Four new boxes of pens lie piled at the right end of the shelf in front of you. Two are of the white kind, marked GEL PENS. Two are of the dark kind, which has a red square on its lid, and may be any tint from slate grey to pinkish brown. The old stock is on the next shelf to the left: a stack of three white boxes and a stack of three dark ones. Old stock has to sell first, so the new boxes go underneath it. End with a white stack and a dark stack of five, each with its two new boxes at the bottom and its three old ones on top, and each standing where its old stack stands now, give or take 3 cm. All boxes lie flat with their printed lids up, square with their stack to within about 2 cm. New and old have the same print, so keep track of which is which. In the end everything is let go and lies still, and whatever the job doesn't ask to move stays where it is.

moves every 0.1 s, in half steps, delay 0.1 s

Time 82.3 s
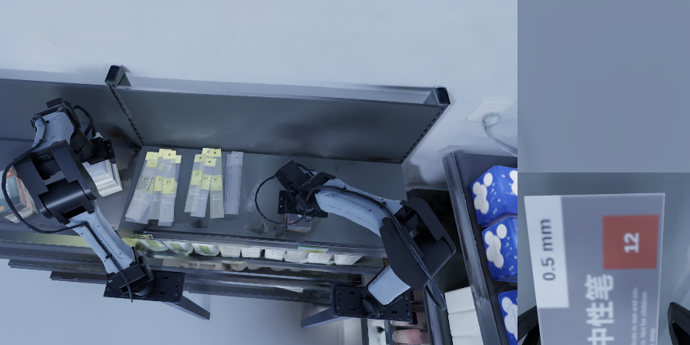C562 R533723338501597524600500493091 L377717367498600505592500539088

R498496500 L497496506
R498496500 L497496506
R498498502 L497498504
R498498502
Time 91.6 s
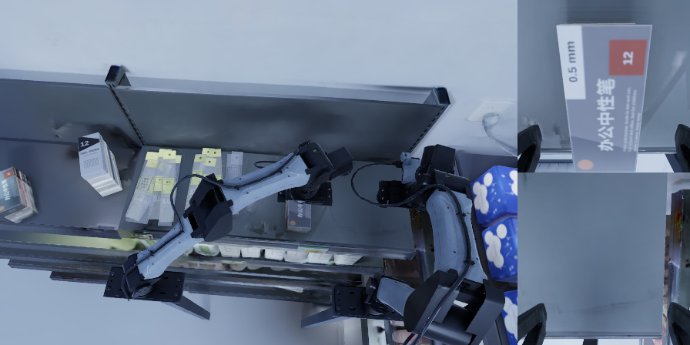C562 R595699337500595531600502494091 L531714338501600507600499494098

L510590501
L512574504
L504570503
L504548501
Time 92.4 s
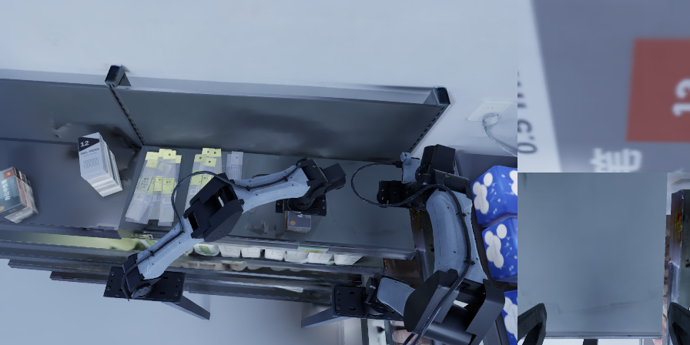C562 R595699337500595531600502494091 L531729338500600507600501494098

L498508500
L498508500500500502460
L498508500500500502460
L498508498500500502461
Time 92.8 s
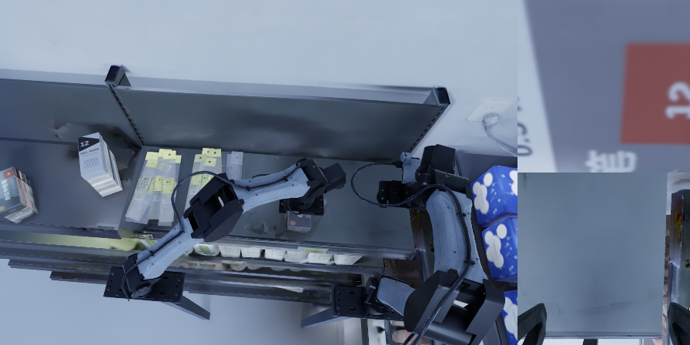C562 R595699337500595531600502494091 L531730338500600507600500494073

L500506498498500500476
L500506500498500500476
L500506498498500500476
L500490498
L500476498
L500452498
L500430498
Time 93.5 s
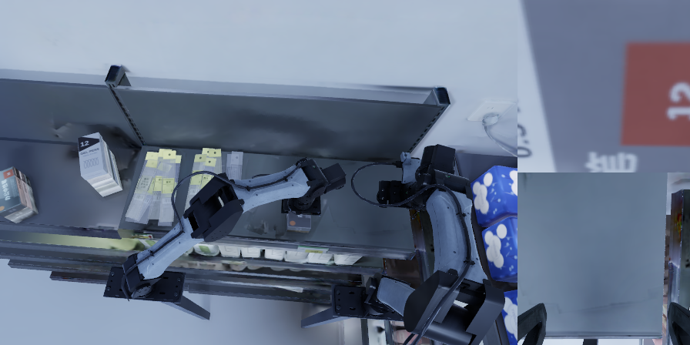C562 R595699337500595531600502494091 L531729338499600507600501494065

L504424501
L500434498
L493460495
L489478494
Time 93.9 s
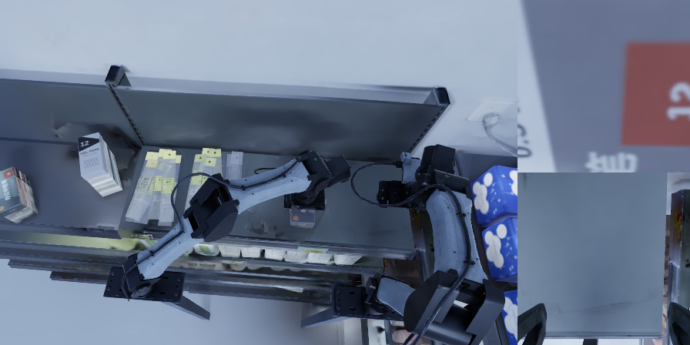C562 R595699337500595531600502494091 L532720339501600508600499494065

L493486495
L496486497
L500486498
L502486500
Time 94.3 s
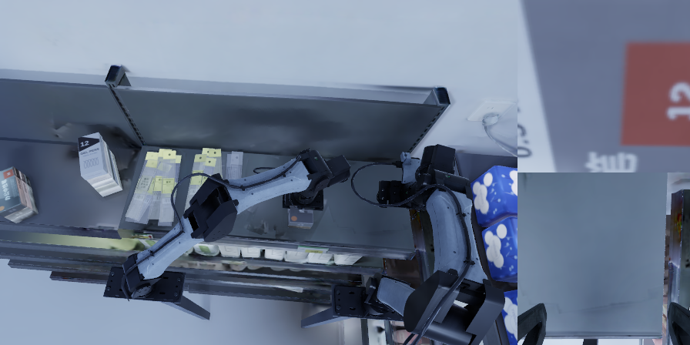C562 R595699337500595531600502494091 L531719338499600507600501494065

L502488500
L502494500
hold
hold
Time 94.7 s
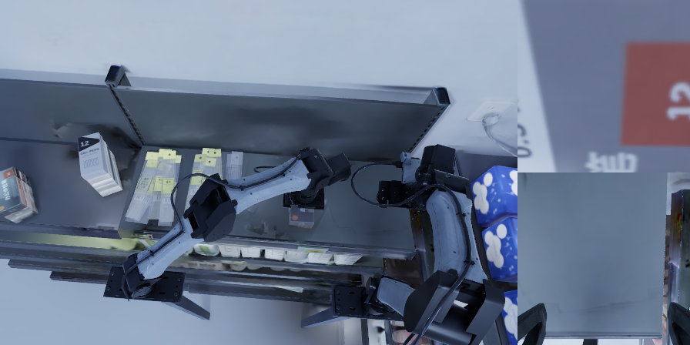C562 R595699337500595531600502494091 L531718338500600506600500494065

hold
hold
L494482501
L488464502
L465448503
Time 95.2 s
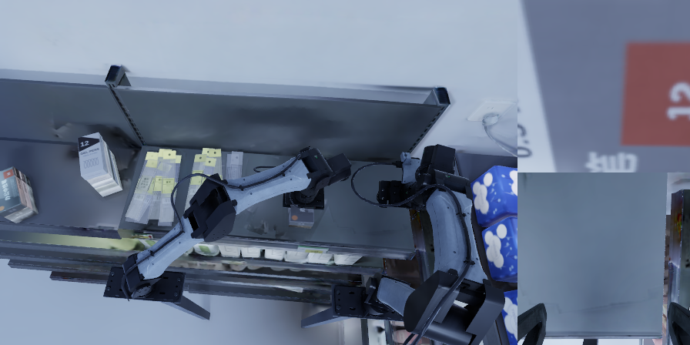C562 R595699337500595531600502494091 L531717338500600506600501494065

L445438504502498500490
L422434507
L412424512505496495490
L413426516505494491490
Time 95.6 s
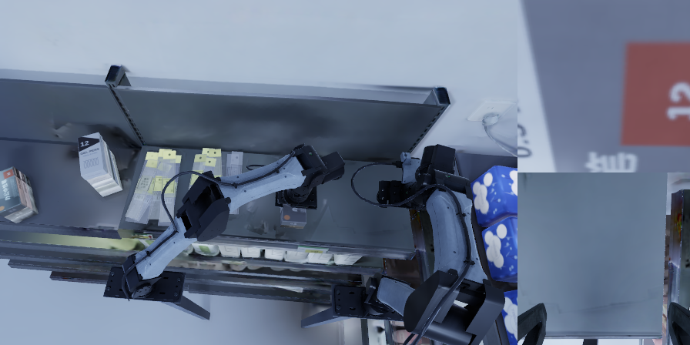C562 R595699337500595531600502494091 L523714337495600504600505495065

L415438518507496491490
L419454517507496491490
L417466515505496493490
L415470514505496493490
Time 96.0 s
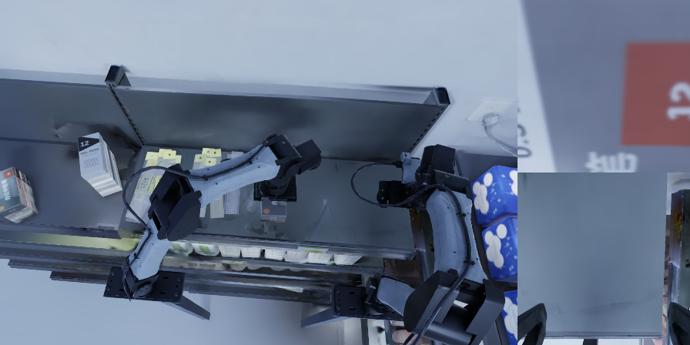C562 R595699337500595531600502494091 L508707338496600504600504500065

L417470517507496491490
L415470514507496491490
L415470512507496491490
L415474512507496493490
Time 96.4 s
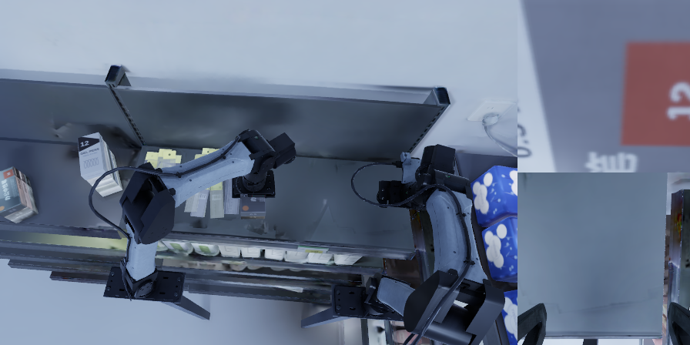C562 R595699337500595531600502494091 L494705339496600504600504504065

L415476512507496493490
L414478510505496495490
L414480510505496495490
L412480508505496495490
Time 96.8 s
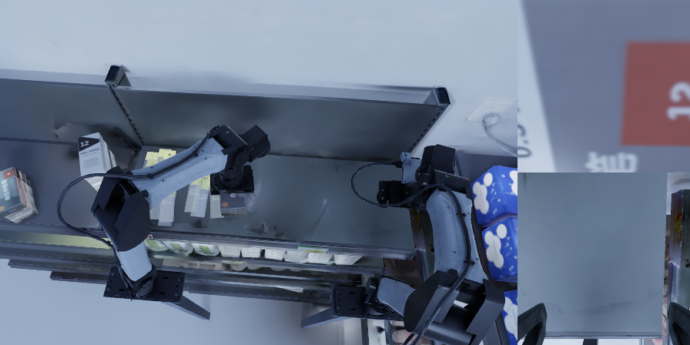C562 R595699337500595531600502494091 L480703341497600504600503509065

L412482506505496495490
L412482506505498495490
L412484506507498495490
L411486504505498497490
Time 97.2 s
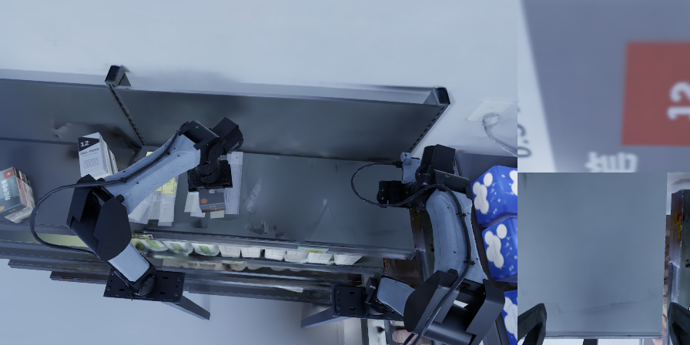C562 R595699337500595531600502494091 L466701343497600504599502515065

L411486502505498497490
L413486502504498499490
L411488498502498498490
L410490496502498498490
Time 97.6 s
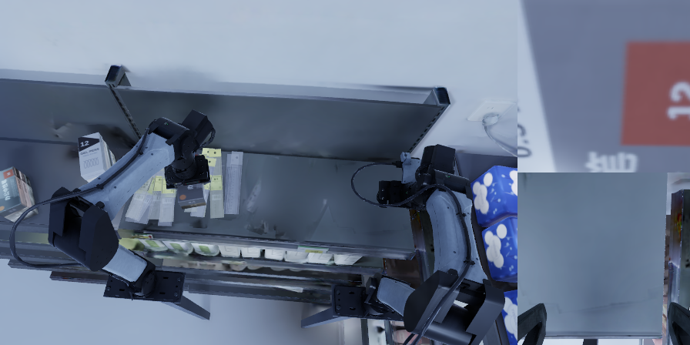C562 R595699337500595531600502494091 L452699344498600505598501520065

L410490496502498500490
L410490496502500500490
L414490496502500500490
L412492496502500498490
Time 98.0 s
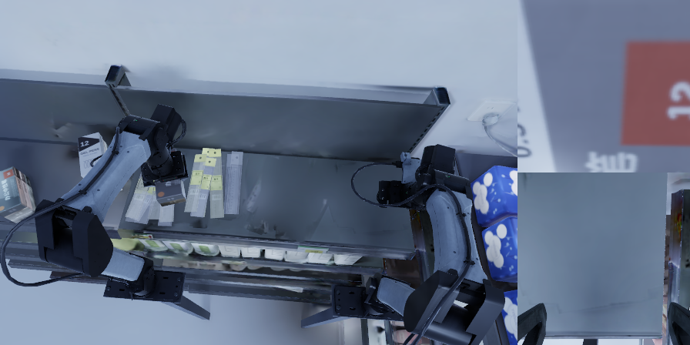C562 R595699337500595531600502494091 L437697346498600505597501526065

L414492494502500498490
L414492494502500498490
L418490495502500500490
L417488499504502501490
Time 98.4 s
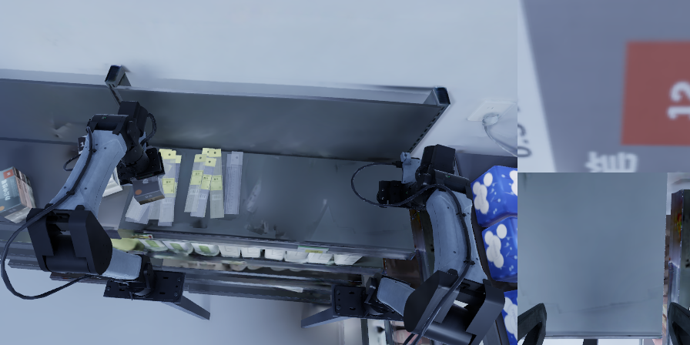C562 R595699337500595531600502494091 L422696346497600504595501532065

L419486503504502499490
L416484508506502499490
L418486511506500499490
L418488511504502501490
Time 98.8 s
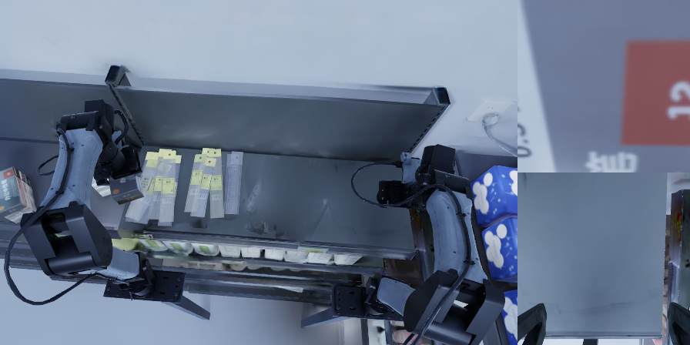C562 R595699337500595531600502494091 L408695346497600504593501537065

L418490511504500501490
L415488512504500501490
L416488510
L416488510504500499490
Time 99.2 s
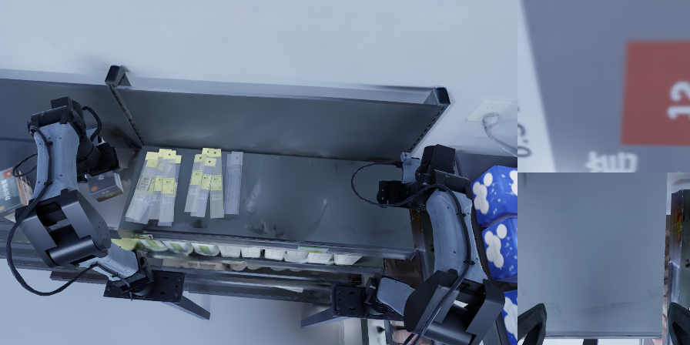C562 R595699337500595531600502494091 L394693347497600504591501541065

L418488511
L418490511504500499490
L418490509504500501490
L418490509504500501490
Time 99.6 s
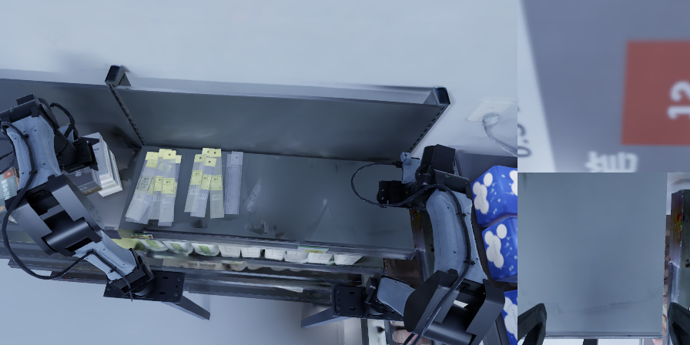C562 R595699337500595531600502494091 L378692348497600504590501545065

L416488507504500501490
L416490508504500499490
L416494507504500499490
L418500507502500498490
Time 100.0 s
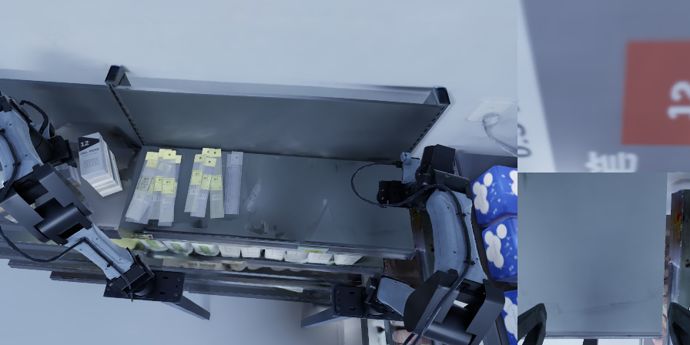C562 R595699337500595531600502494091 L365691349496600504588501547065

L418504507502500498490
L420512507
L421520505504500499490
L433536503
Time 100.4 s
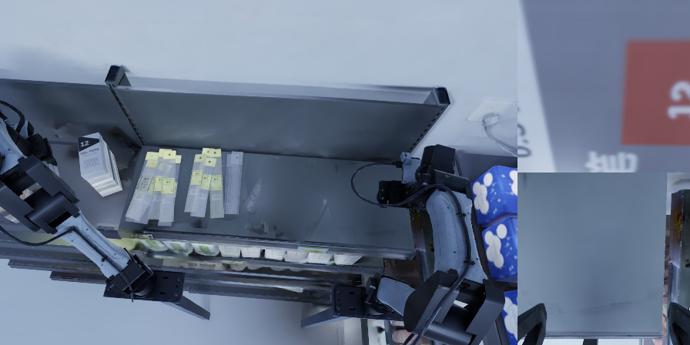C562 R595699337500595531600502494091 L351693351497600504587501549065

L439548504504500499490
L459564506
L470574512506502503490
L482582512507504505490
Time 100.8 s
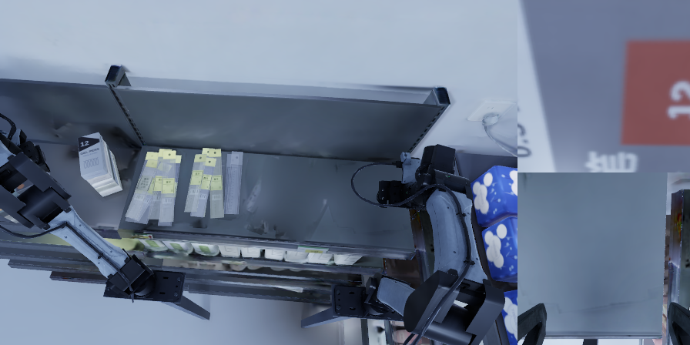C562 R595699337500595531600502494091 L343701350499600502586500551065

L486590510508502503490
L486590510507502505490
L482586514509502507490
L482586516509502507490
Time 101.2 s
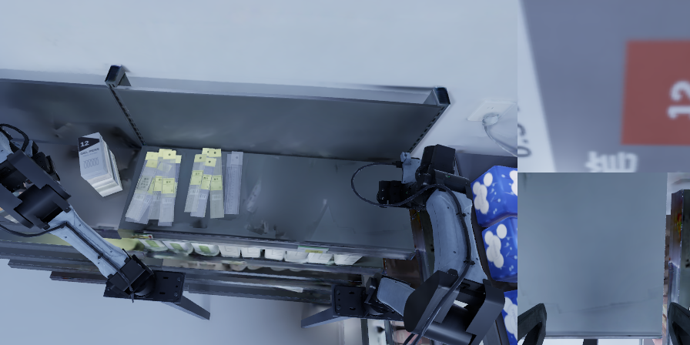C562 R595699337500595531600502494091 L344715349500600501586499550065

L482582514509502505490
L484566512509502505490
L486554510509502505490
L489544509507502505490
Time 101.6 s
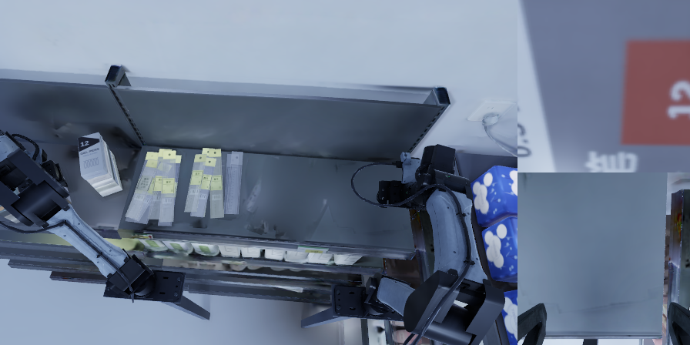C562 R595699337500595531600502494091 L343726350499600502587500550065

L491540507508500503490
L493536505506500503490
L495532503
L498530502
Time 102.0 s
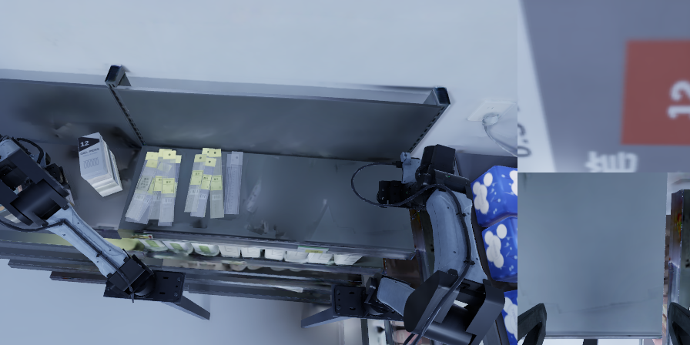C562 R595699337500595531600502494091 L342731350498600503587500550065

L498528502
L500528500
L500522500
L500516500
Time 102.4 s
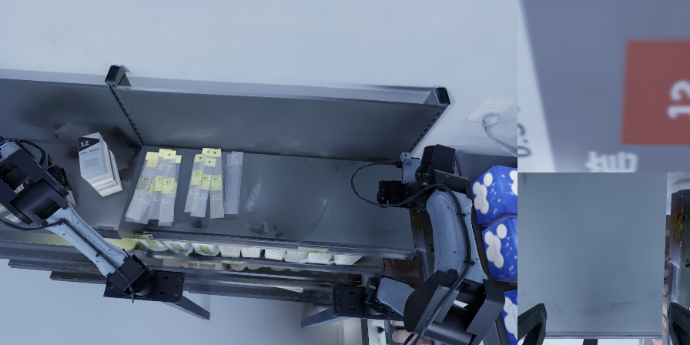C562 R595699337500595531600502494091 L342734351497600503587501550065

L500512500
L500512498
L502512498
L502512498
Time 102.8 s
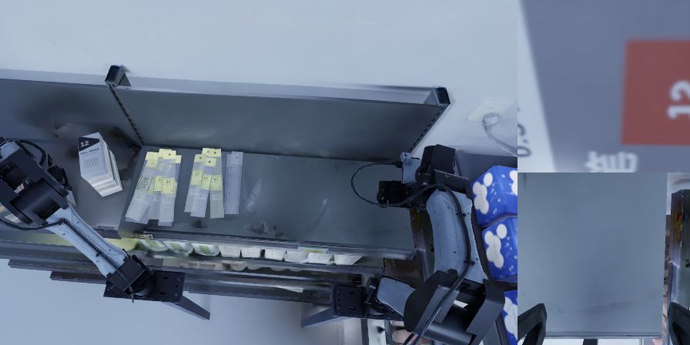C562 R595699337500595531600502494091 L342734351497600503587501550065

L502506498502500498527
L502500498502500498527
L503498496502500498522
L503498496
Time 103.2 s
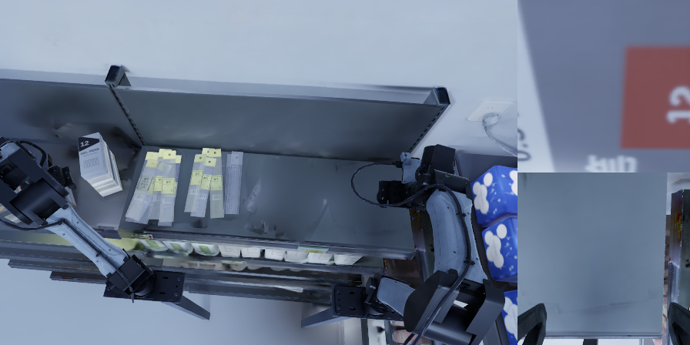C562 R595699337500595531600502494091 L341735351497600505587500550090

L503498494
L503498494
L503498494
L503498494
L503496496
L502496498
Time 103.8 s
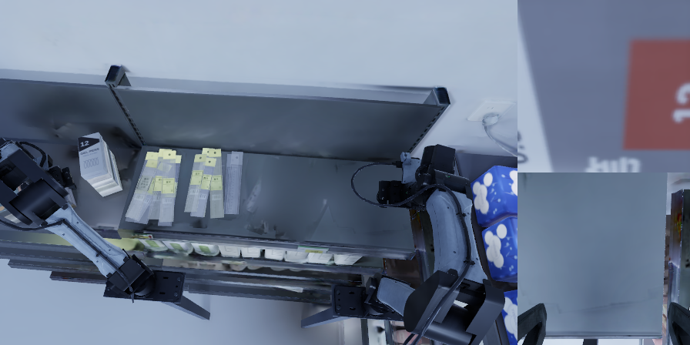C562 R595699337500595531600502494091 L342735351498600505587500550091

L500494500
L500494500
L500494500
L498494502
L498494502
L498494502
L498494502
L498494502
L498494502
L498494502
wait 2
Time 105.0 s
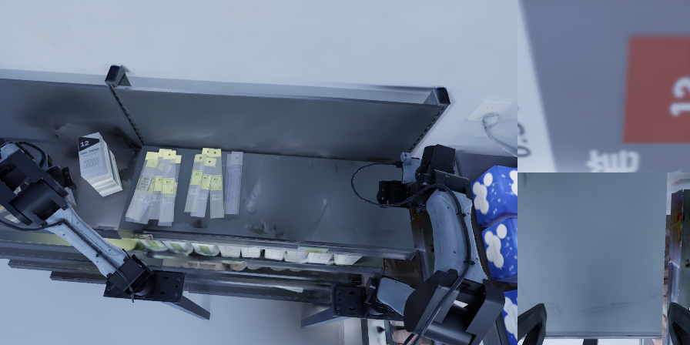C562 R595699337500595531600502494091 L342735351498600505587500550091

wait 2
L502480498
L507460495
L507422495
L505394497
L496374497
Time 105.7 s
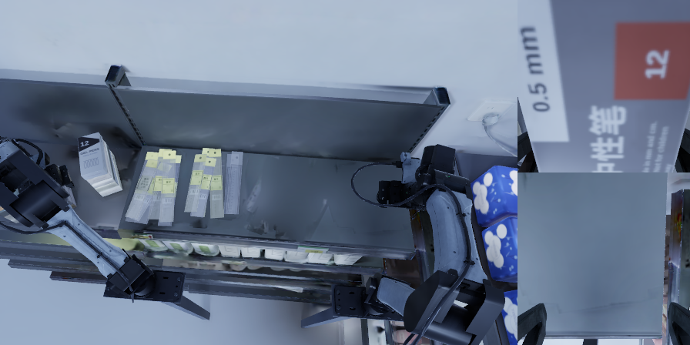C562 R595699337500595531600502494091 L342728351497600506587500550091

L493372495
L480396487495502493500
L469422479491502491500
L455466474489502488500
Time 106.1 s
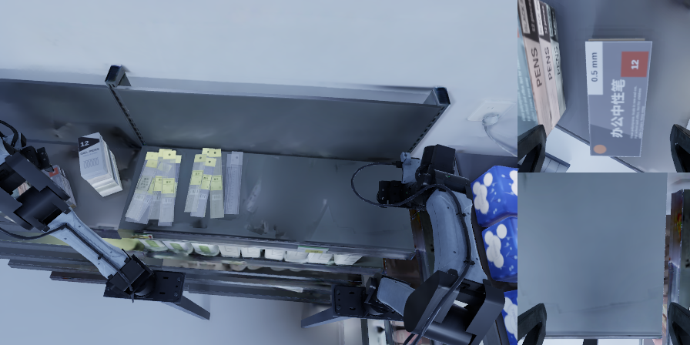C562 R595699337500595531600502494091 L336705353491599510587503550091

L448510470484502482500
L446544468486502484500
L447550472489504488500
L469544479493504491500
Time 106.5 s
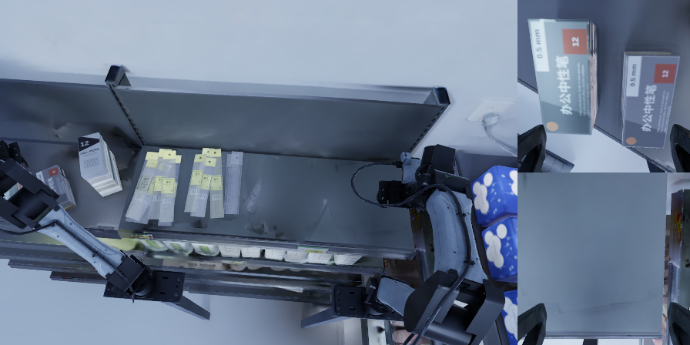C562 R595699337500595531600502494091 L323700349490599509586503551091

L467536489496504497500
L468538496500504500500
L466542497500504500500
L462544499502502502500
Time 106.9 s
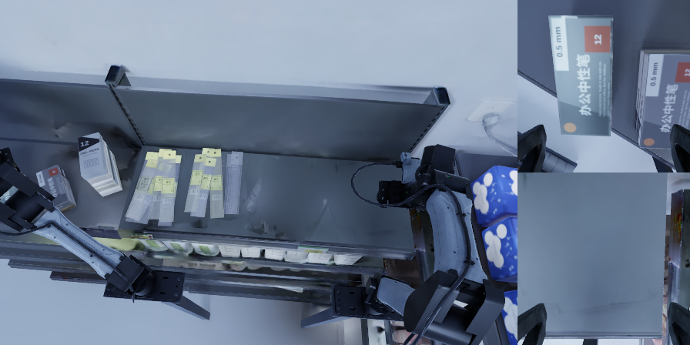C562 R595699337500595531600502494091 L320699347489599510586504550091

L465546501
L471546506
L477550507
L479550507498502498500
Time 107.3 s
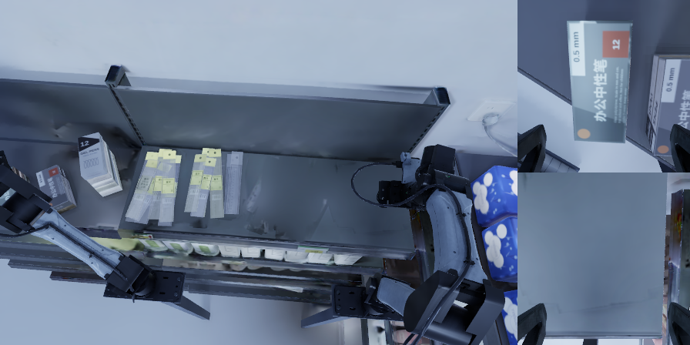C562 R595699337500595531600502494091 L316701345487599511586506551091

L479550505
L479548505
L483548504
L487546504
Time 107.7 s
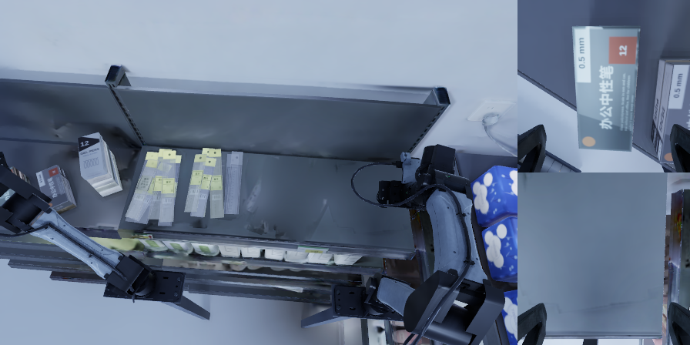C562 R595699337500595531600502494091 L314702346486598511586506550091

L489540505
L491534505
L491534505
L491534505
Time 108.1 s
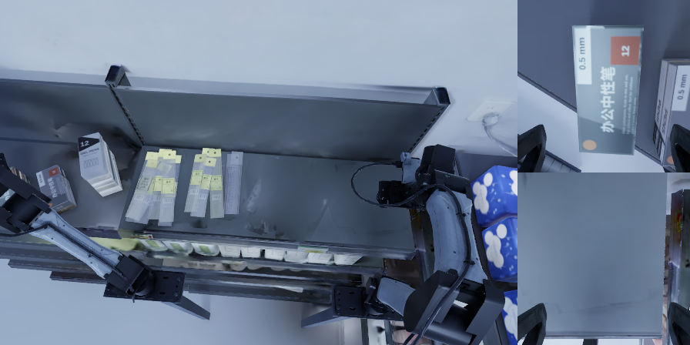C562 R595699337500595531600502494091 L313704346487598511586506550091

L493532505
L495522503
L498506502
L500496502
